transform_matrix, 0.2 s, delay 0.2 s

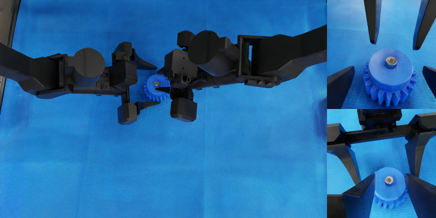R 42 -3 76, 8 77 -63, 100 -9 1, 36. L 45 17 35, 9 -88 -46, -99 -10 0, 86. Camera -144 -20 633, 21 2 -98, 0 -100 -2
right matrix: 0.052 0.995 0.080 0.042 0.626 -0.095 0.774 -0.003 0.778 0.010 -0.628 0.076; gripper: 0.036
left matrix: 0.050 -0.995 0.089 0.045 -0.461 -0.102 -0.881 0.017 0.886 0.003 -0.464 0.035; gripper: 0.086

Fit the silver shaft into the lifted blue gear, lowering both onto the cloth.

right matrix: 0.057 0.995 0.081 0.038 0.628 -0.098 0.772 -0.051 0.776 0.007 -0.631 0.128
left matrix: 0.054 -0.995 0.086 0.040 -0.462 -0.101 -0.881 0.065 0.885 0.008 -0.465 0.087
